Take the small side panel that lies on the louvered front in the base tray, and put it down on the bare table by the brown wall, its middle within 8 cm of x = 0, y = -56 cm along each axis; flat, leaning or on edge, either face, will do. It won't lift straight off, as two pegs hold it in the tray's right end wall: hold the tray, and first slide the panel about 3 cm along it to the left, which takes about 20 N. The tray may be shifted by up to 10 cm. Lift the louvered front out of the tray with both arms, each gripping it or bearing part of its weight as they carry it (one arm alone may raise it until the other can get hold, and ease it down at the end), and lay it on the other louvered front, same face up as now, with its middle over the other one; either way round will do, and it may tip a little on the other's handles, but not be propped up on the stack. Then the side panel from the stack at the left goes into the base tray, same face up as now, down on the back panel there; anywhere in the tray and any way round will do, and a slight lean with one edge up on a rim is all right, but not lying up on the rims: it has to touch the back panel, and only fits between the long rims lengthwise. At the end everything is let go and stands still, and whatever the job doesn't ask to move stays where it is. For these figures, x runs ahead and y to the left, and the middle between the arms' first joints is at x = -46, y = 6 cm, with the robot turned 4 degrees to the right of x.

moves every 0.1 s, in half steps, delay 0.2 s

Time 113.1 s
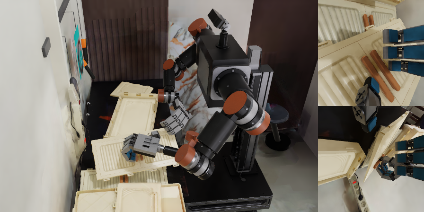C534 R515795623425559470525567570068e518762749 L469801581478596517407485466021e543750503

R503498512 L494508481494502499500e488480495
R505498513 L494508483494502499500
R506496517 L492512479494502499500
R506496519 L492514477492502499500
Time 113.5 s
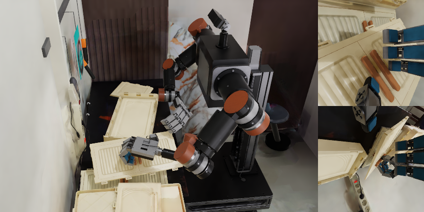C534 R516795626425559470525567570068e518763753 L467803577479597513407484468021e542747501

R504498519 L493514475492502499500
R503498512 L494510483
R505498513 L494512485492500499500
R506498517 L496518485490500499500
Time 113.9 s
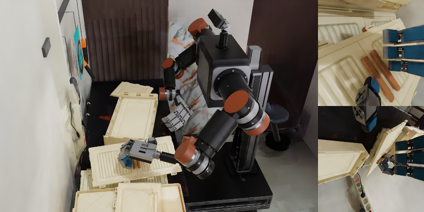C534 R517794629425559470525567570068e517763757 L466806572480598509406483470021e542745499

R506498519 L495518487490502499500
R506496517 L495516487490502501500
R503498512 L497510492
R503498510 L499512494496500500500
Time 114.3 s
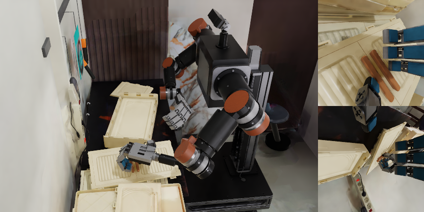C534 R518793633425559470525567570068e517764760 L465809569480598501406481473021e542745499

R505498513 L499514494492500499500
R504498515 L499514494492500501500
R503498512 L498514496494500501500
R503498510 L498512496
